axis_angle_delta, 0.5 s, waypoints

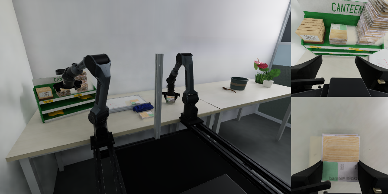R 337 -362 20, 23 -21 -95, -62 -78 2, 69. L 314 461 223, 71 24 -66, 32 -95 0, 93. Camera -714 328 519, 86 -36 -36, -38 -93 1

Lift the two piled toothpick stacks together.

right position: -1.9 6.6 6.8; rotation: 0.01 -0.11 0.99 31.3; gripper: 5.8
left position: -1.5 -10.4 -0.6; rotation: 0.04 0.05 -1.00 28.5; gripper: 10.0
